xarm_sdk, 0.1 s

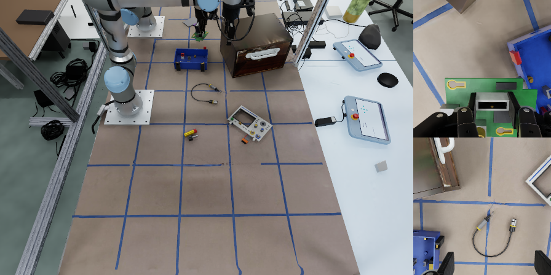R 538 -232 342, -3 -2 -100, 5 -100 2, 88. L 409 117 129, 0 -2 -100, -42 -91 1, 38. Camera 436 -1136 1006, 0 49 -87, 100 -1 0
right.set_servo_cartesian([538.3, -232.0, 342.2, 178.7, 1.6, 2.6])
right.set_gripper_position(850)
left.set_servo_cartesian([409.0, 116.7, 129.5, 179.2, -0.6, -25.0])
left.set_gripper_position(371)

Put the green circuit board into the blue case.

left.set_servo_cartesian([399.5, 67.4, 118.4, 179.5, -0.4, -50.1])
left.set_gripper_position(0)
